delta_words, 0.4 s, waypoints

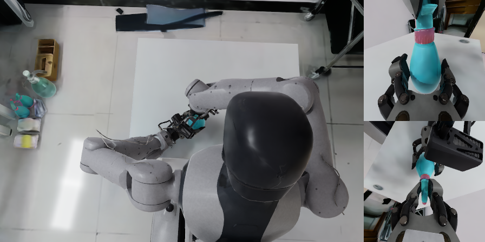R 65 1247 352, -1 100 -1, -76 0 65, 16. L 72 1339 356, 85 0 53, 53 2 -85, 76. Camera 1414, 0 97 25, 100 0 0

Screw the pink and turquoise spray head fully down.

R right 1 down 2 away 1 cw 34 close 16 L away 1 tipaway 0 close 39
